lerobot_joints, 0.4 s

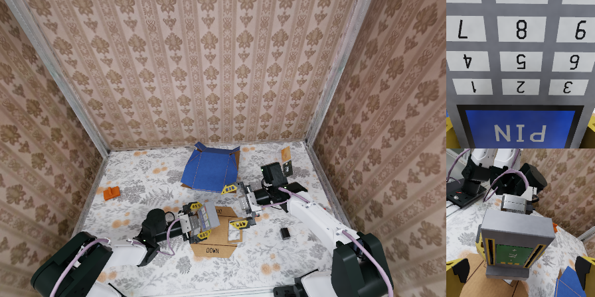R joints 17 80 56 -30 -74 -83, 236 -71 248, -12 97 -23, 84 22 49, 94. L joints -34 90 21 57 38 27, 247 21 141, 31 -94 -18, -92 -24 -31, 82. Camera -89 -35 896, 67 -4 -74, -7 -100 -1
{"right_j1.pos": 16.6, "right_j2.pos": 79.7, "right_j3.pos": 55.8, "right_j4.pos": -29.7, "right_j5.pos": -73.7, "right_j6.pos": -83.5, "right_grip.pos": 100, "left_j1.pos": -33.8, "left_j2.pos": 90.0, "left_j3.pos": 20.7, "left_j4.pos": 56.6, "left_j5.pos": 37.6, "left_j6.pos": 26.7, "left_grip.pos": 87}

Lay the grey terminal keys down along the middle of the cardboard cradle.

{"right_j1.pos": 16.7, "right_j2.pos": 79.9, "right_j3.pos": 55.9, "right_j4.pos": -29.9, "right_j5.pos": -73.7, "right_j6.pos": -83.5, "right_grip.pos": 100, "left_j1.pos": -34.4, "left_j2.pos": 91.7, "left_j3.pos": 23.3, "left_j4.pos": 65.7, "left_j5.pos": 39.8, "left_j6.pos": 29.5, "left_grip.pos": 44}
